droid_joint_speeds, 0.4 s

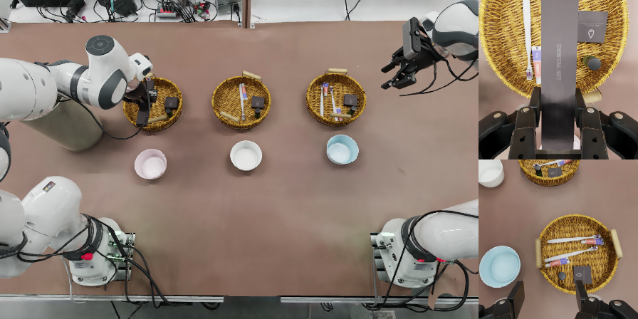R joints 17 -11 -17 -136 27 127 -96, 484 -440 271, 6 41 -91, 99 -16 0, 60. L joints 59 -3 -78 -145 0 151 -20, 465 383 145, 12 1 -99, 2 -100 0, 35. Camera -93 26 1054, 35 1 -94, 0 -100 -1

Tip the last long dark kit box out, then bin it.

[0.00, 0.00, 0.00, 0.00, 0.00, 0.00, 0.00, 0.31, -0.38, 0.82, 0.49, 0.33, 1.09, -0.43, -0.77, 1.00]
